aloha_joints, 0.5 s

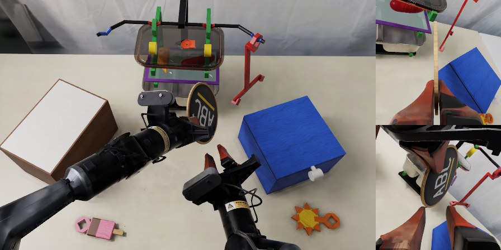R joints 67 84 -29 73 -56 -77, 282 -82 202, 95 19 -26, 31 -73 61, 29. L joints -42 93 -67 17 16 -57, 350 -30 228, 64 -50 -58, -25 -85 46, 4. Camera -20 -20 849, 50 0 -86, 1 -100 0
[-0.727, 1.616, -1.178, 0.304, 0.275, -0.987, 0.04, 1.165, 1.461, -0.504, 1.268, -0.976, -1.340, 0.28]

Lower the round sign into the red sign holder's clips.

[-0.740, 1.688, -1.355, 0.197, 0.527, -1.209, 0.00, 1.170, 1.465, -0.507, 1.255, -0.989, -1.336, 0.29]
